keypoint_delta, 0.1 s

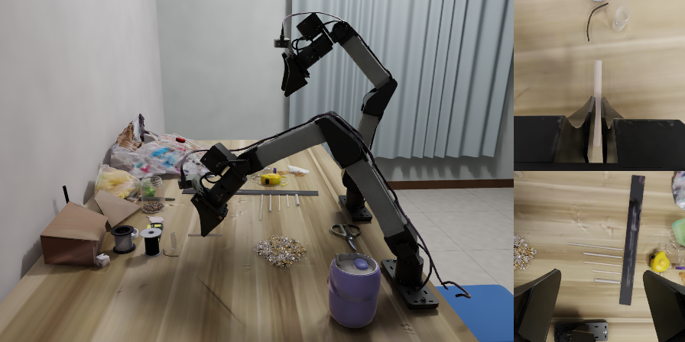R 94 173 1393, -79 62 0, -6 -7 100, 87. L -147 520 1059, -66 75 4, 7 1 100, 6. Camera 597, 0 31 95, 100 0 0

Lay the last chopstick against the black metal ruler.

R500500500500500495500500504 L533509593531508550517508567
